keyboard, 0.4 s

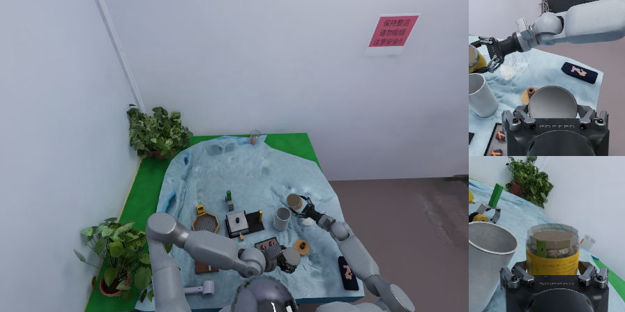R 317 1192 705, -61 24 75, 60 -48 64, 84. L 232 1090 360, 64 70 30, 42 0 -91, 82. Camera 1345, -2 75 67, 100 2 0

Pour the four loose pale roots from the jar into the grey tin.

R> d26 f10 s87 k5 e7 j7 x42 L> x41
